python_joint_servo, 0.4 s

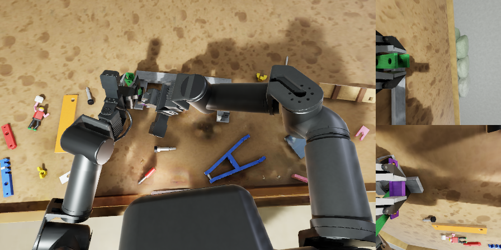R joints 100 -164 -68 -79 16 2 23, 503 120 74, 32 58 -74, 17 74 65, 30. L joints -9 22 -16 -115 32 48 17, 564 155 145, 89 -20 -41, -22 -97 -1, 36. Camera 146 -2 848, 30 -4 -95, -11 -99 0
right.servo_j([1.751, -2.869, -1.191, -1.386, 0.276, 0.036, 0.397])
right.gripper.move(0.030)
left.servo_j([-0.160, 0.377, -0.282, -2.014, 0.552, 0.846, 0.291])
left.gripper.move(0.036)

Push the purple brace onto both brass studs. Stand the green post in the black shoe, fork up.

right.gripper.move(0.015)
left.servo_j([-0.151, 0.380, -0.272, -2.040, 0.559, 0.861, 0.296])
left.gripper.move(0.039)
